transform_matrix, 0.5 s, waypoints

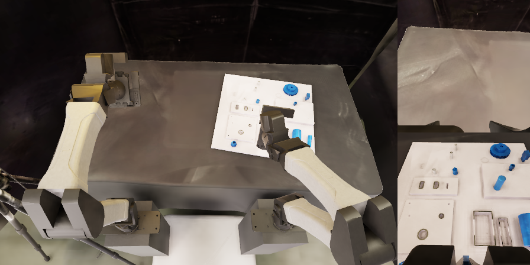R 261 -219 60, 71 -14 -69, -20 -98 0, 6. L 333 248 212, 72 0 -69, 0 -100 0, 73. Camera -145 14 821, 51 0 -86, -1 -100 -1
right matrix: 0.676 -0.201 0.709 0.261 -0.141 -0.980 -0.143 -0.219 0.724 -0.003 -0.690 0.060; gripper: 0.006
left matrix: 0.693 0.003 0.721 0.333 0.004 -1.000 0.001 0.248 0.721 0.002 -0.693 0.212; gripper: 0.073

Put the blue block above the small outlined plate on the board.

right matrix: 0.686 -0.209 0.697 0.247 -0.152 -0.978 -0.144 -0.221 0.711 -0.007 -0.703 0.038; gripper: 0.000
left matrix: 0.694 0.003 0.720 0.333 0.004 -1.000 0.001 0.248 0.720 0.002 -0.694 0.212
